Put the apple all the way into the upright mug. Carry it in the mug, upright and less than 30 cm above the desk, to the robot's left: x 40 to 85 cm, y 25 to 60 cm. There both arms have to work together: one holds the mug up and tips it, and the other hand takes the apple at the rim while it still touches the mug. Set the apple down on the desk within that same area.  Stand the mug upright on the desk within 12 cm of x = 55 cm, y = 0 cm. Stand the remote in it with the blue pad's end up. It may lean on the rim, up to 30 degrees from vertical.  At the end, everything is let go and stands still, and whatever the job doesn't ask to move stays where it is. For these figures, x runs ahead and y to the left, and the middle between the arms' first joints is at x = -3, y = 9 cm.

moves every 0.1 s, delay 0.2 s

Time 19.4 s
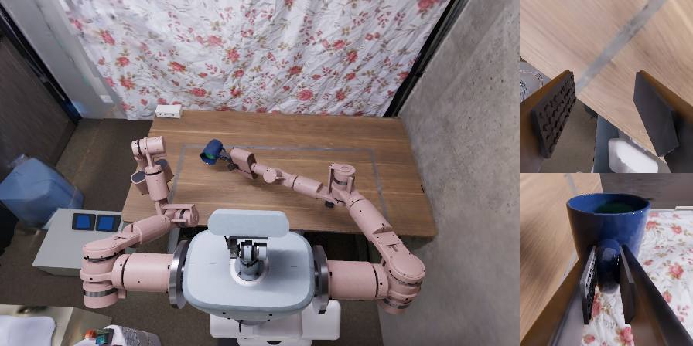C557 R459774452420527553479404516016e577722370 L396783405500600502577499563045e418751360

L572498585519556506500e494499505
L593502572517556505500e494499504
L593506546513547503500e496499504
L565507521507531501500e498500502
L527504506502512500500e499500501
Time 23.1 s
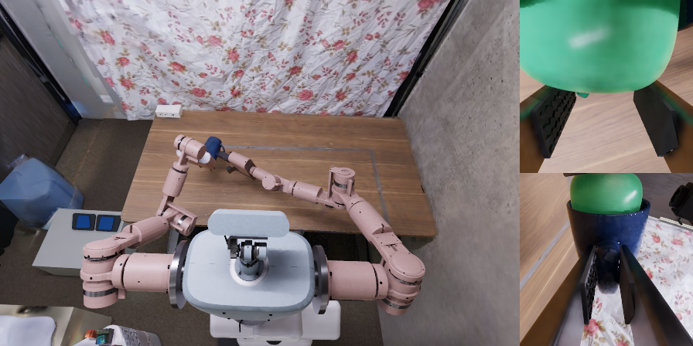C557 R459771452421519558470405490016e578726369 L441784441512594532594499467045e416750362

R501502501493500502490
R501502502493500502490
R500502502493500503490
R501501501495501502490
hold
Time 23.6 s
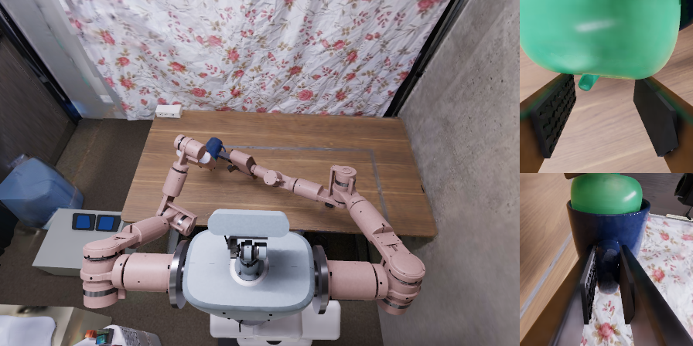C557 R459772452420522556474404501016e578724370 L441784441512594532594499467045e416750362

hold
hold
hold
hold
hold
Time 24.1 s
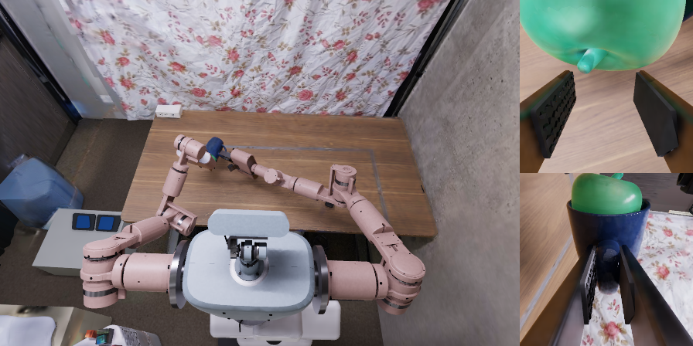C557 R460773453421523556475403504016e578724370 L441784441512594532594499467045e416750362

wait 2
L500499501500500500537
L500498502500500500537
L502495505501500500514e487494507
L503493508e484491511
L501492510
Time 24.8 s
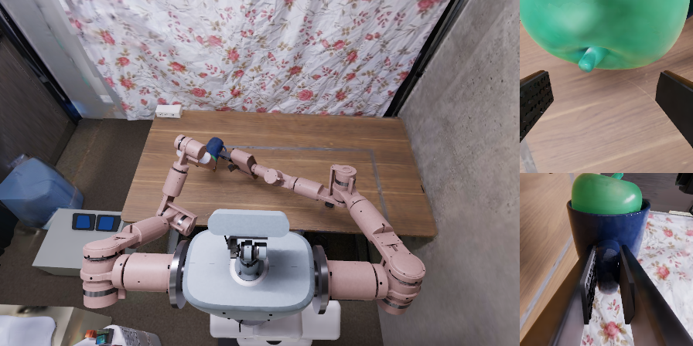C557 R460773453421523556474403504016e578724370 L441785441512594531594499467081e416749363

L502491511
L503492508
L502494506e489490509
L501497503500500500469e488493506
L498499502500501501469
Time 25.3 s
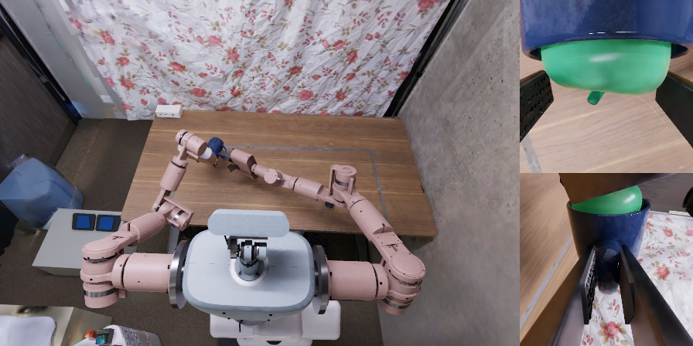C557 R460773453421523556474403504016e578724370 L443781446512594532594500467081e412745367

L499500500500500500486
L500500500500500500489
L500500500500500500489
L500500500500500500489
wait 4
L498500494
L497500488
L497500489
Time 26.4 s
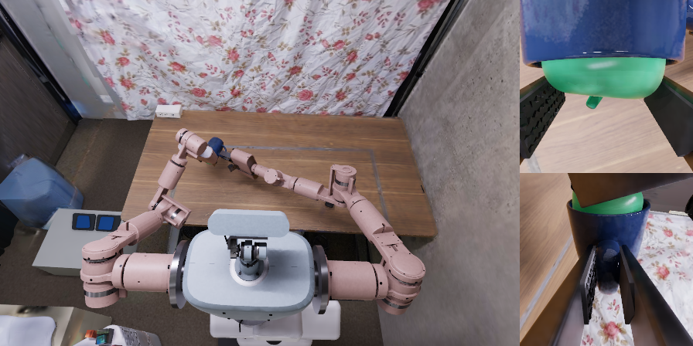C557 R460773453421523556475403504016e578724370 L443780446512594532594500467062e409744368

L497501488e488505497
L496501487e485505497
L494501488
L495502487
L495502486
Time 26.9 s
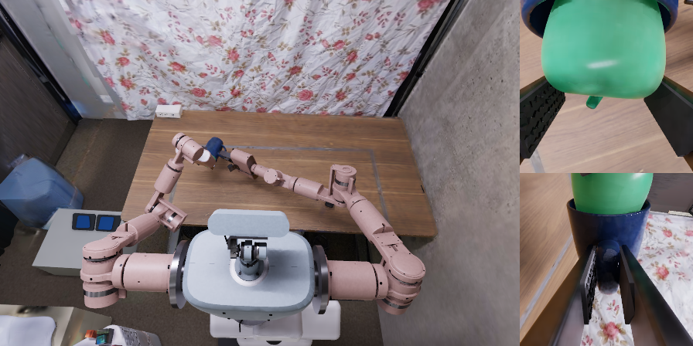C557 R460773453421523556475403504016e578723370 L441780441512594533594500467062e406747366

L496502488
L494505490
L493508490e489506494
L494508492e489505495
L493510496499500501490
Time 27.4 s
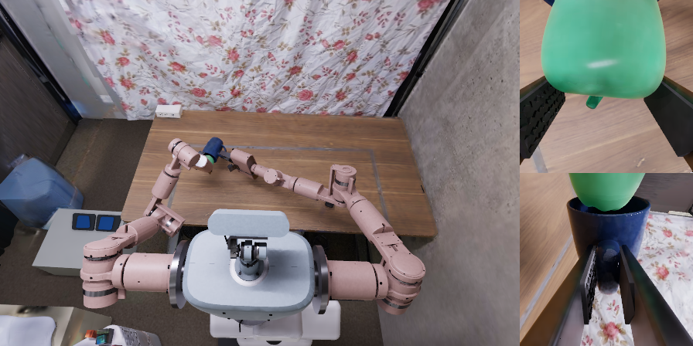C557 R460773453421523556475403504016e578723370 L438781435512594533594500467062e403751363

L493512498
L494511499
L494512499
L493513500499500500490
L493512500
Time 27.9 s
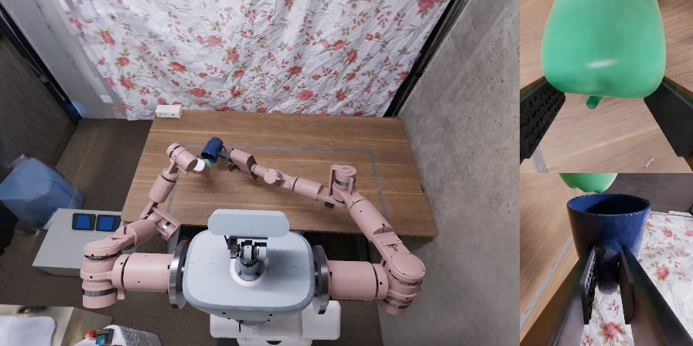C557 R460773453421523556475403504016e578723370 L435786433511594532594500467062e399753361

L493512501
L493513501
L494512500499500500490
L494512500
L494513500
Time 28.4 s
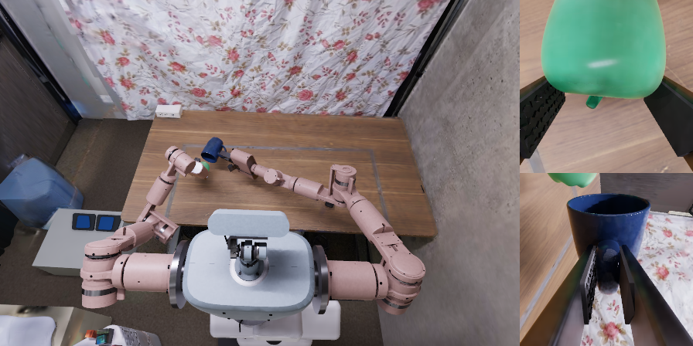C557 R460773453421523556475403504016e578723370 L432792434511594531594500467062e396756358

L494512500
L494512500499500501490
L493512500e501504496
L494511500
L495513500
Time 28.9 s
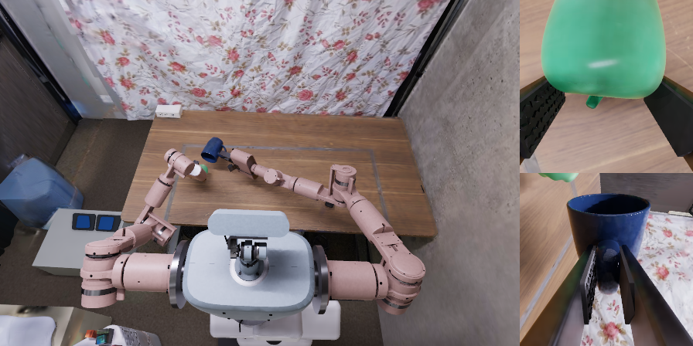C557 R460773453421523556475403504016e578723370 L429798434510595530594500466062e394757356

L496514500
L498509500
L498508500
L499509500
L500507499499500500521
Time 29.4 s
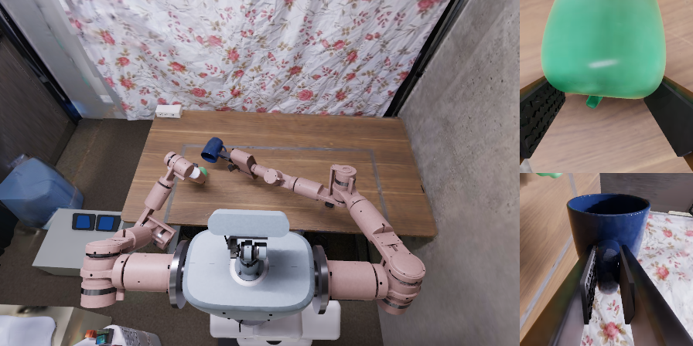C557 R460773453421523556475403504016e578723370 L427803434511595530594500466062e394759354

L500503499499500500521
L500500500500500500510
hold
hold
hold
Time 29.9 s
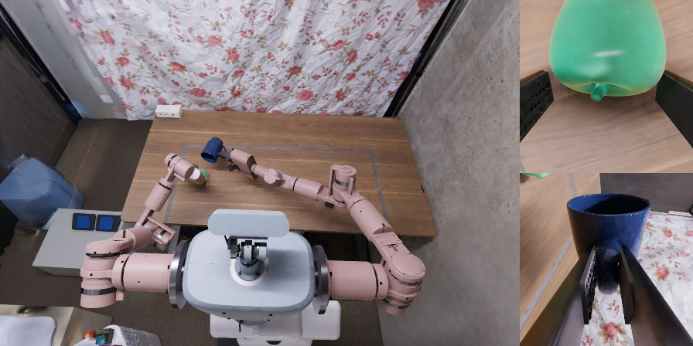C557 R460773453421523556475403504016e578723370 L427806434510595529594500467081e394760353

L498485499
L496469497
L495464497
L495465498
L497479499
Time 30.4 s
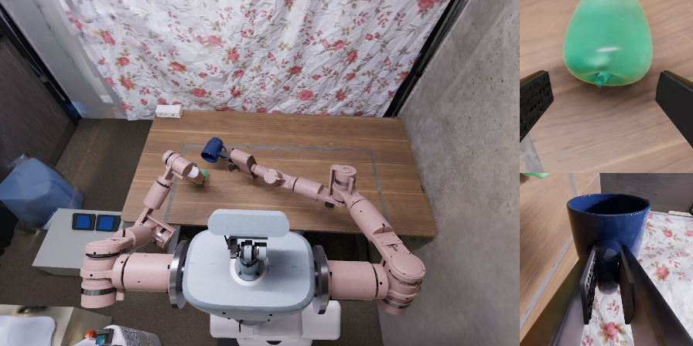C557 R460773453421523556475403504016e578723370 L426799432510595528594500466081e394758355

L499493501
hold
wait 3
R503502500497501502490e504505499
R513507499489504508490e514511498
R528512498478509517490e529518497
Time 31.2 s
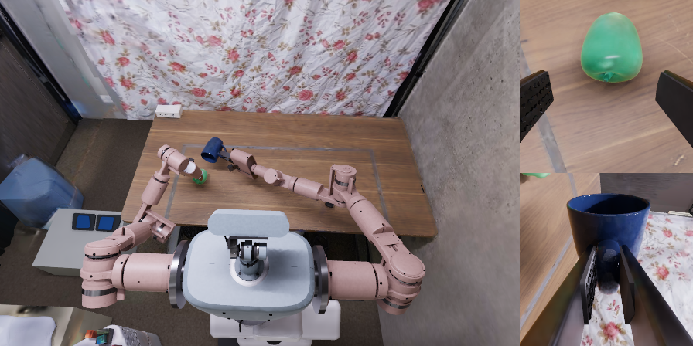C557 R460773453421523556475403504016e580724370 L425791432510595529594500466081e393756358

R543517497471513523490e542523495
R556520496466516527490e552527491
R566521494463518530490e559529485
R573520492461520532490e563528479
R578519489462521532490e564524474
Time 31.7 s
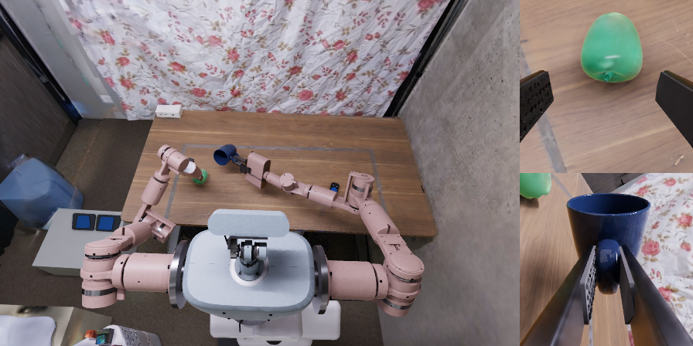C557 R478779450424520562518415550016e597734366 L425791432510595529594500466081e393756358

R577517485464520530490e562520470
R571514484469518526490e556514469
R561511484474516522490e546509472
R545508486482512516490e534505478
R527504490489507510490e521502486
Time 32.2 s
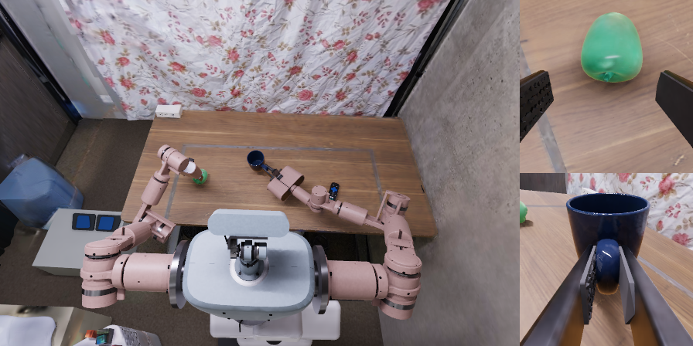C557 R514787442437523574572482567016e625744353 L425791432510595529594500466081e393756358

R511502496496502503490e509500494
R503500499
hold
hold
hold
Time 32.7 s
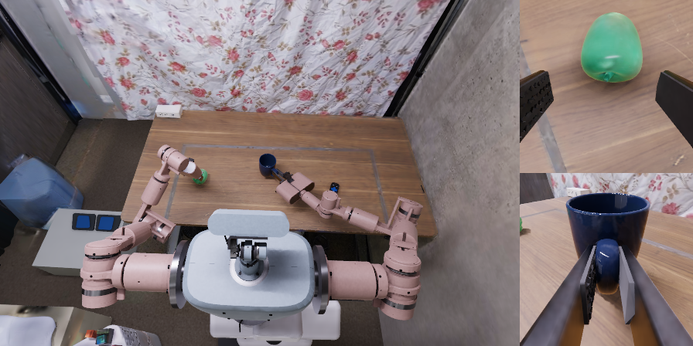C557 R523789439440526576578500562016e634745347 L425791432510595529594500466081e393756358

hold
R499504500
R499509500
R500511500
R500511500
R499511500
R499511499
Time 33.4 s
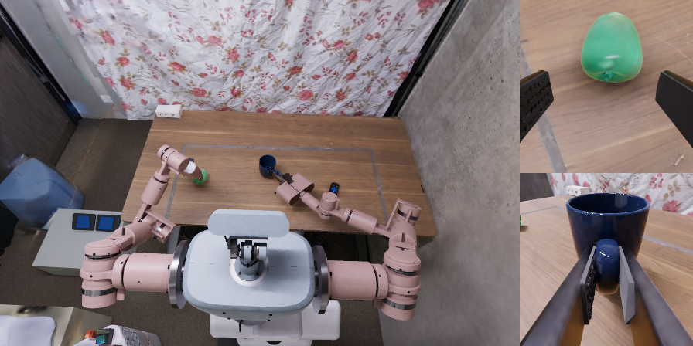C557 R523792439440526576578500562016e633747346 L425791432510595529594500466081e393756358

R499507499500500500520
R500502500500500500520
R500501500500500500510
hold
hold
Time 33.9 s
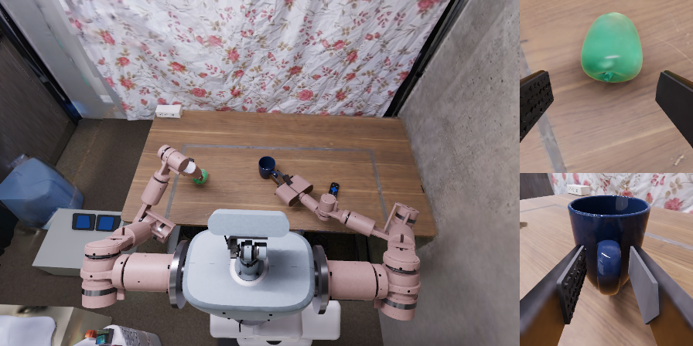C557 R523794439440525576578499562034e632750344 L425791432510595529594500466081e393756358

hold
R504488495500500500513
R508475490500500500513
R512465489500500500522
R514462489500500500517
R511471493496503499508
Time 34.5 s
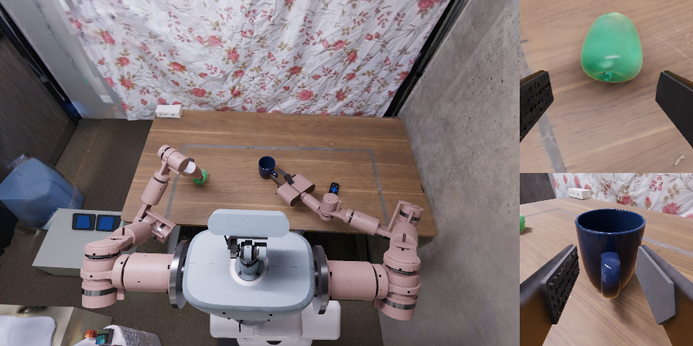C557 R524788436440525576578500562052e635745346 L425791432510595529594500466081e393756358

R508481497492506498500
R505484499488508497500
R504485500486509497500
R503484500486510498500
R504485501486510498500
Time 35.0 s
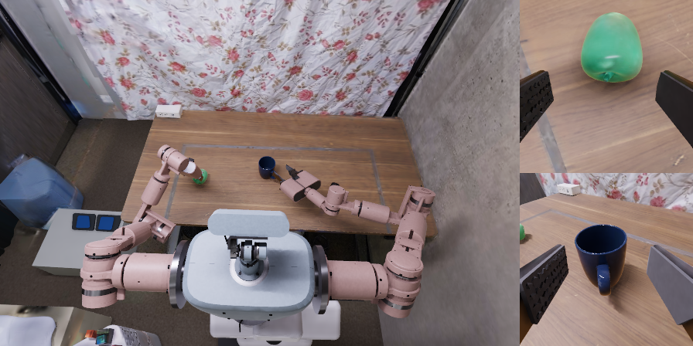C557 R529777433448538577584506554065e640730354 L425791432510595529594500466081e393756358

R503485500485509497500e483462525
R503484501485509497500e481460524
R503483501486509497500
R504484501486510497500
R501489501492506499500
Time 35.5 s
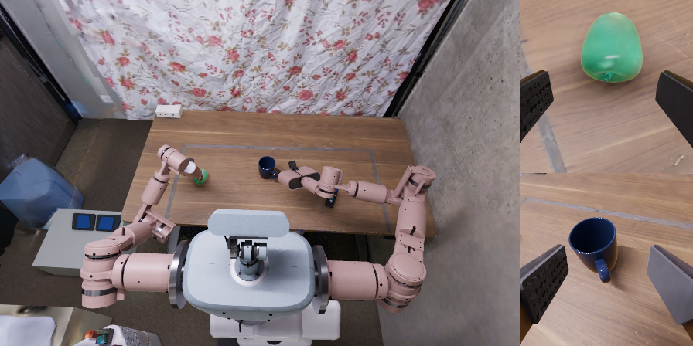C557 R532770432463560571592515535065e632714366 L425791432510595529594500466081e393756358

R498495501
hold
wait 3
R506504503499501499500e501500500
R521515509495505496500e502499500
R541528515490510492500e503498499
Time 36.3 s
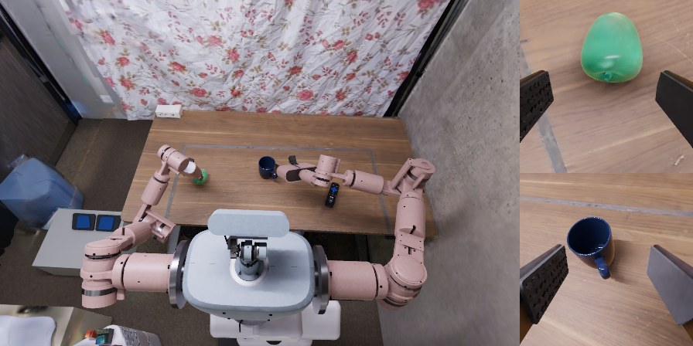C557 R532767433469567567595517527065e628708369 L425791432510595529594500466081e393756358

R559538517485514490500e504497499
R572543515481517490500e506496498
R579543509479519492500e508496498
R579539500478519494500e508495497
R575533493477519496500e507495498
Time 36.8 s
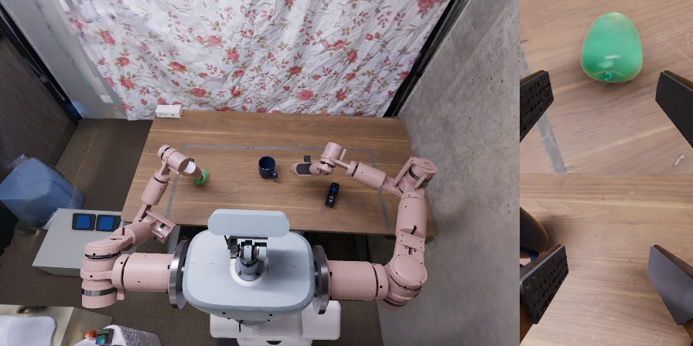C557 R559785439493585552600507503065e630707369 L425791432510595529594500466081e393756358

R566525489478519499500e506496498
R554518487481517502500e506496498
R542511488485514503500e506497498
R530506491489511503500e504497498
R516502495494507503500e503498499
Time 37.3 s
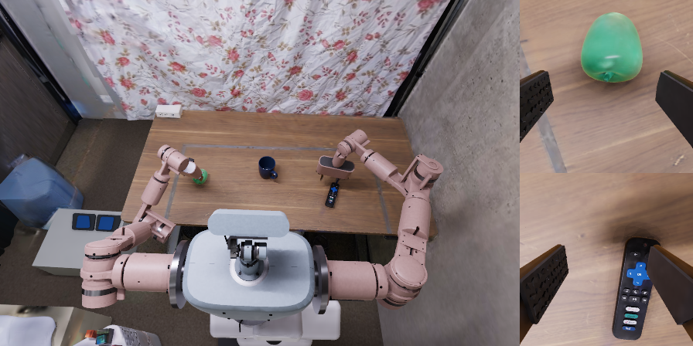C557 R592799433505599516596499472065e633705368 L425791432510595529594500466081e393756358

R506500498498503501500e502499499
hold
hold
hold
hold
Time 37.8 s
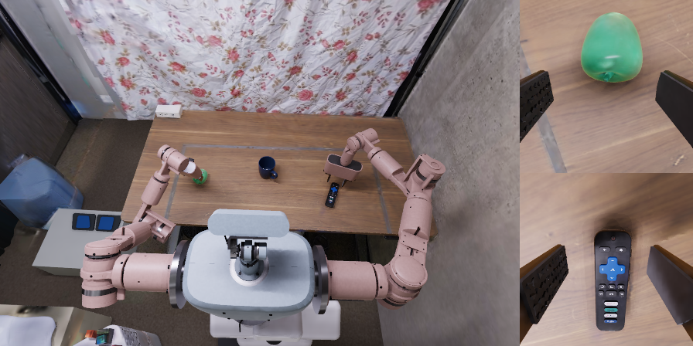C557 R598800431503600508593500464065e634704367 L425791432510595529594500466081e393756358

R501505499
R502509498
R502511498500501501500
R503512498
R503512498
R501512498
R501512499
R501512499
